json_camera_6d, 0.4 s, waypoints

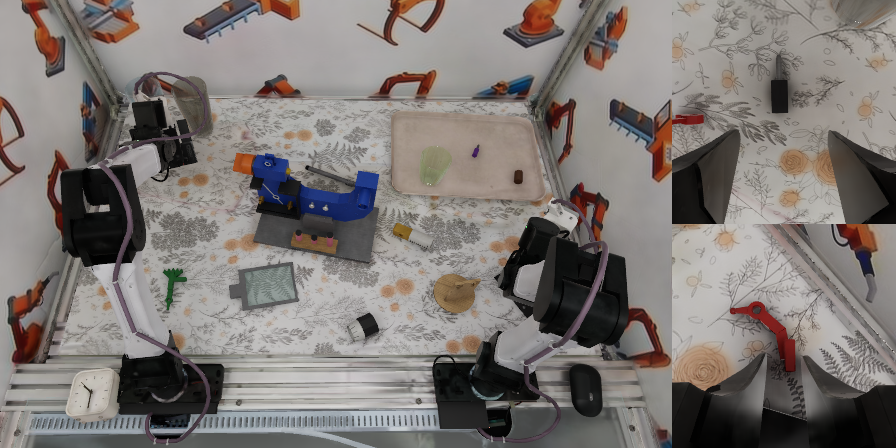R 466 69 1042, 64 -26 73, 74 48 -47, 28. L -395 -158 1114, -21 -25 94, 96 -24 15, 71. Camera 954, 2 -49 -87
{"right": {"position": [0.466, 0.069, 1.042], "rotation": [0.228, -0.834, -0.503, 0.738, 0.485, -0.470], "gripper": 0.028}, "left": {"position": [-0.395, -0.158, 1.114], "rotation": [-0.187, -0.939, -0.289, 0.959, -0.238, 0.155], "gripper": 0.071}}

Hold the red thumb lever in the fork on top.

{"right": {"position": [0.467, 0.069, 1.043], "rotation": [0.226, -0.841, -0.491, 0.743, 0.475, -0.472], "gripper": 0.024}, "left": {"position": [-0.395, -0.157, 1.114], "rotation": [-0.192, -0.939, -0.286, 0.959, -0.242, 0.151], "gripper": 0.072}}
